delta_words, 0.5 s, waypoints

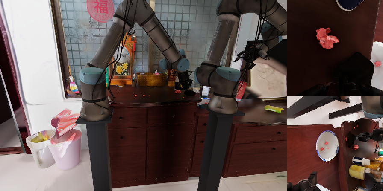R 725 121 1140, -74 67 6, -67 -74 6, 88. L 330 310 1078, 28 95 9, 91 -30 29, 9. Camera 445, 0 30 95, 100 -1 0

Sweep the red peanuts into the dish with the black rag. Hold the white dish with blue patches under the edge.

L left 38 up 1 near 10 ccw 5 tipleft 1 close 9
